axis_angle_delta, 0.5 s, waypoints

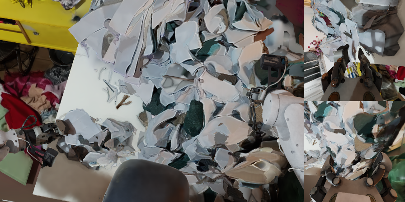R 564 -244 360, 57 9 -81, 14 -99 -1, 121. L 355 369 114, 57 -68 -47, -41 27 -87, 25. Camera 18 -46 1403, 38 11 -92, 27 -96 0

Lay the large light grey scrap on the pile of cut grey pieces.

left position: -1.8 2.0 1.7; rotation: 0.46 -0.76 -0.45 0.3; gripper: 4.2
